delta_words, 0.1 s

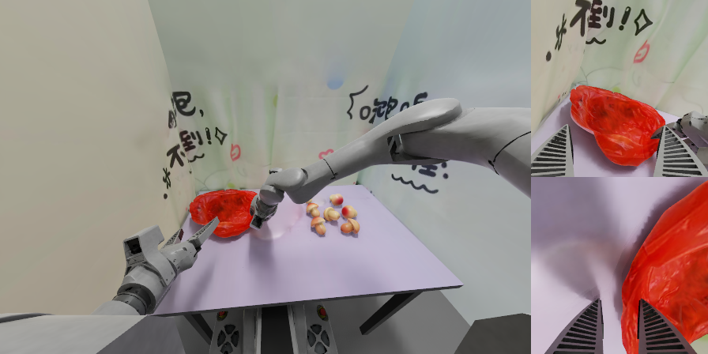R -37 548 503, -19 87 46, -90 -34 27, 50. L -220 405 330, 3 35 94, 94 -32 9, 119. Base. Camera 583, 0 54 84, 100 1 0

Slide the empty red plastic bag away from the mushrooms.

R right 4 up 17 near 12 tipaway 0 open 1 L right 0 close 1 B500500500
